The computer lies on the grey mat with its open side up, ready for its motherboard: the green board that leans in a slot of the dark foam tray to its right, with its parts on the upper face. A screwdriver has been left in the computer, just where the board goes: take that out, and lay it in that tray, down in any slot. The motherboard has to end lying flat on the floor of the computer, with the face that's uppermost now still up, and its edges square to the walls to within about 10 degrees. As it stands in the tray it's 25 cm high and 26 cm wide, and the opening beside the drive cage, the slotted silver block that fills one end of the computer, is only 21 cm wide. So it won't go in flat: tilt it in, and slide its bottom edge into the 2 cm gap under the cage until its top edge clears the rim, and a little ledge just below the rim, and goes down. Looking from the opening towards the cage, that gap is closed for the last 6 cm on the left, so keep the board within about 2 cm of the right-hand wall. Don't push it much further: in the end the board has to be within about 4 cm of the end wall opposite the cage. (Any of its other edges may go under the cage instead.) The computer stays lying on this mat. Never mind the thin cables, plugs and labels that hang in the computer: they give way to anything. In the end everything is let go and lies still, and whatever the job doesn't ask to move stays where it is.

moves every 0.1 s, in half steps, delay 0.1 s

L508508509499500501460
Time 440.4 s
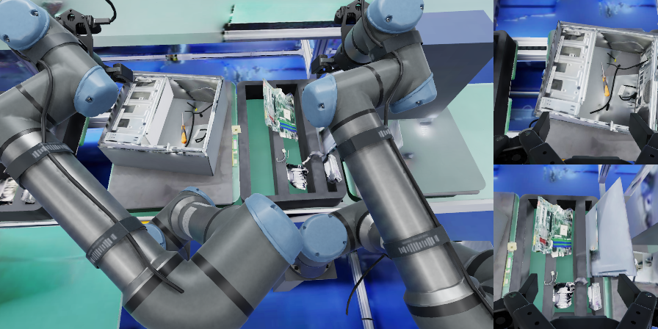C562 R561644393498589545600499505088 L416643383497589546600500506088

L513518518496498501460
L531542542490496504460
L543558558484494506469
L562578579480492507484
L566586586478490509493
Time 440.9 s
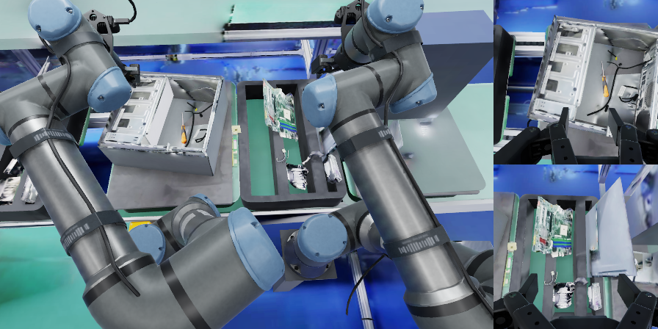C562 R561644393498589545600499505088 L422651391493592539600503509044

L569590593477490510500
L569588593477492510500
L569590593477492510500
L567594590477490510500
L557604586480490510500
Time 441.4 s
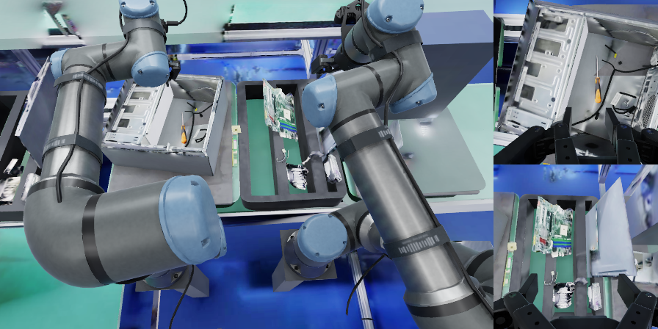C562 R561644393498589545600499505088 L437672412484597520598513515040

L549612579481492509500
L530626564486494505500
L514634552488496505500
L491644532494498502500
L480646520
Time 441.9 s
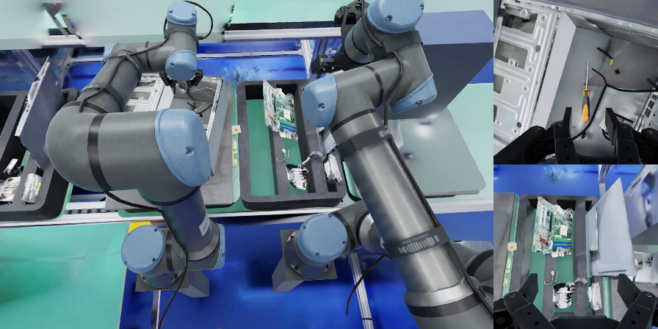C562 R561644393498589545600499505088 L445700427478597507596520518040

L474632510
L475618508
L481582506
L487558503
L494524502
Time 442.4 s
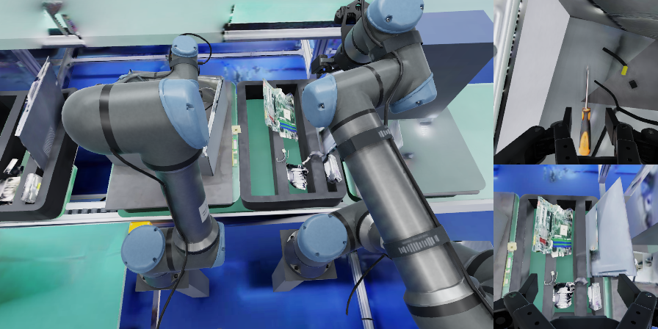C562 R561644393498589545600499505088 L440726430478597507596521518040

L497512500
hold
hold
L499512501
L494524502
L491542505
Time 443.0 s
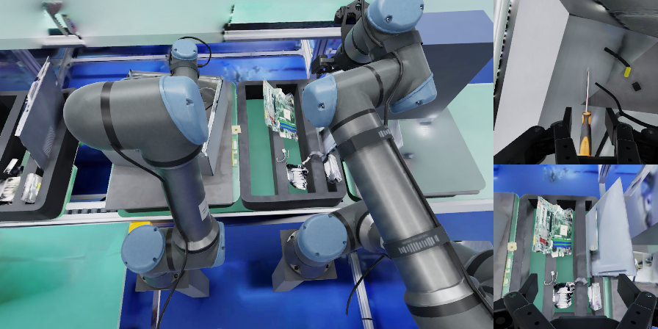C562 R561644393498589545600499505088 L439729430478597507596521518040

L490552504
L488558505
L488558505500502500500
L491548505
L493540504
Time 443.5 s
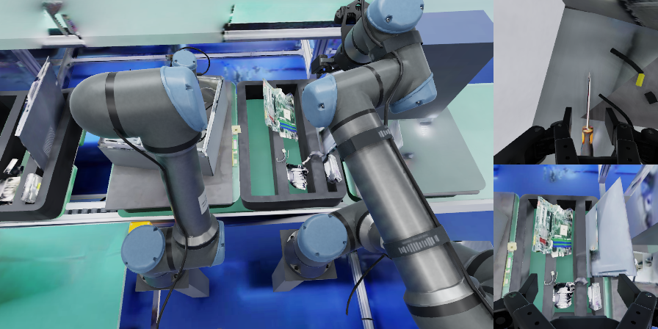C562 R561644393498589545600499505088 L437741431478597507596521517040

L496524501500500500460
L496516501500500500460
L500506500500500500461
L500504500500500500476
L500502500500500500489
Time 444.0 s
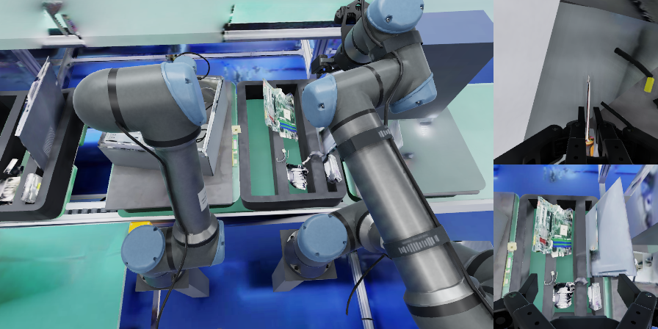C562 R561644393498589545600499505088 L436745432478597507596521517011

L500502500500500500489
L501488499500500500489
L504474499
L510436496
L517408498
L521374497
L523362496
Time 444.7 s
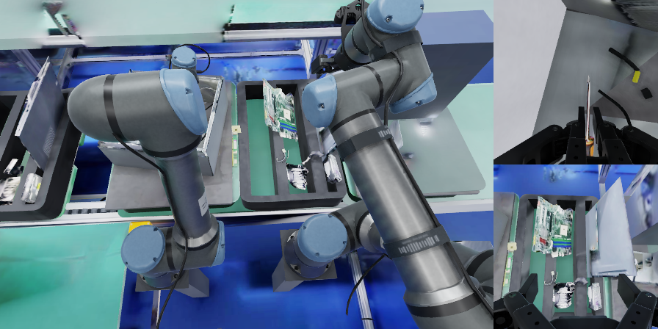C562 R561644393498589545600499505088 L438733431478597506596521517011

L524352494
L526354493
L539360484501502499490
L554366476504502499490
L582396457509504495490
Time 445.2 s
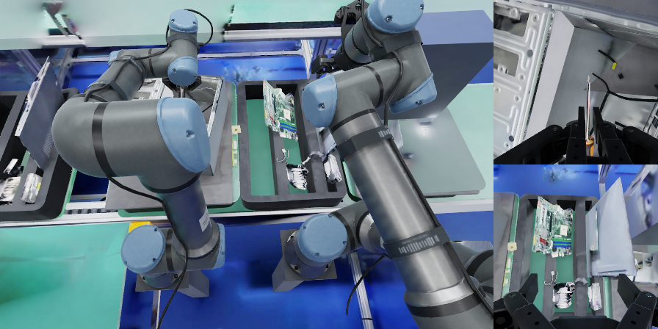C562 R561644393498589545600499505088 L445701428478597507596520517011

L601420445513506494490
L620458431516508491490
L623478428517508493490
L626494426517508493490
L626494426517508493490
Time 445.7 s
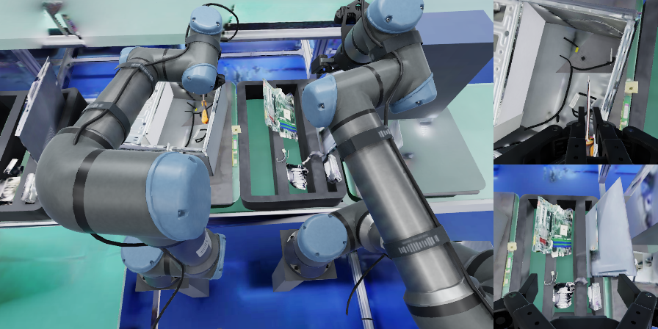C562 R561644393498589545600499505088 L469688415484597518598514514011

L628494424518508490490
L626494426518508490490
L624504425519508491490
L624514425520508493490
L613544432526508493490
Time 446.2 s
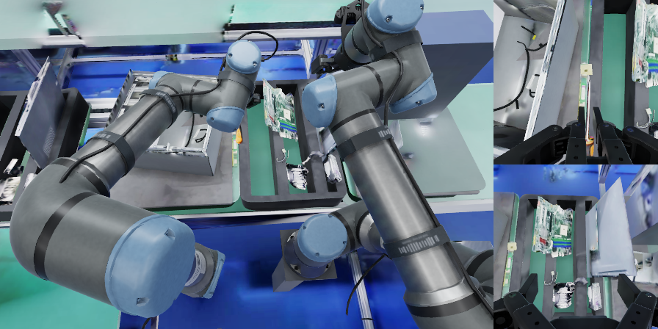C562 R561644393498589545600499505088 L501689396493594534600505508011

L604568437529508493490
L575606455530506495490
L553624466530502498490
L525638483530500500490
L516640488528500502490
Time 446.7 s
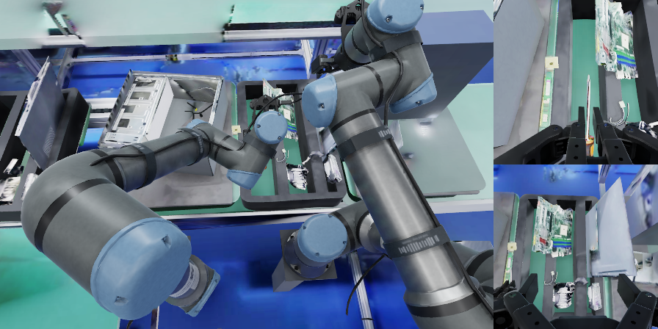C562 R561644393498589545600499505088 L518711386498583556600499505011

L506630495524500503490
L506618495521500503490
L504582496515500502490
L503556497511500501490
L501522499
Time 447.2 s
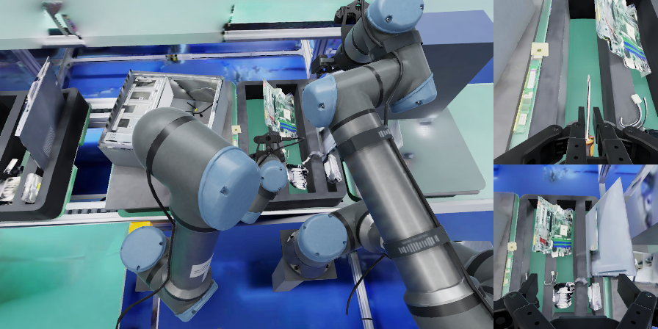C562 R561644393498589545600499505088 L519734385496574567600500505011

L500510497
hold
hold
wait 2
L500514500
L500528500
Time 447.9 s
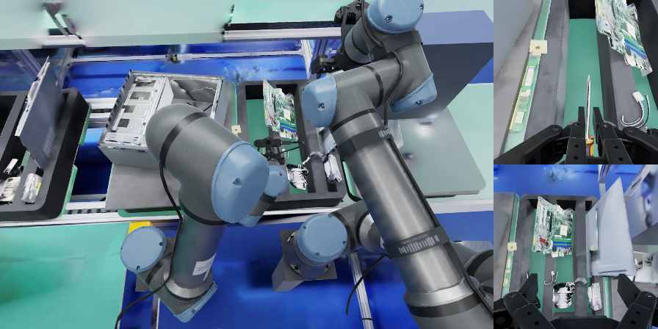C562 R561644393498589545600499505088 L519736385496573569600500505011

L500550500
L500560500
L500566500
L501566501
L501556501
